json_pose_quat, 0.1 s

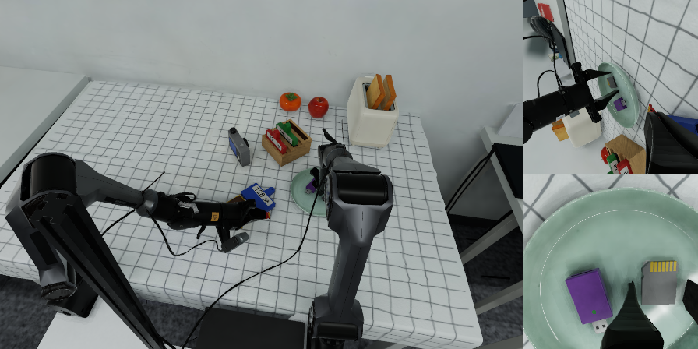R 373 -296 16, 11 -12 -99, -72 -69 1, 47. L 241 -110 85, 40 -78 -48, 0 53 -85, 1. Camera -158 -172 766, 61 9 -78, 16 -99 1
{"right": {"position": [0.373, -0.296, 0.016], "rotation": [0.036, 0.917, -0.391, 0.075], "gripper": 0.047}, "left": {"position": [0.241, -0.110, 0.085], "rotation": [0.179, -0.100, 0.856, -0.475], "gripper": 0.001}}

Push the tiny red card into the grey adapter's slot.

{"right": {"position": [0.373, -0.296, 0.015], "rotation": [0.037, 0.917, -0.390, 0.075], "gripper": 0.048}, "left": {"gripper": 0.000}}
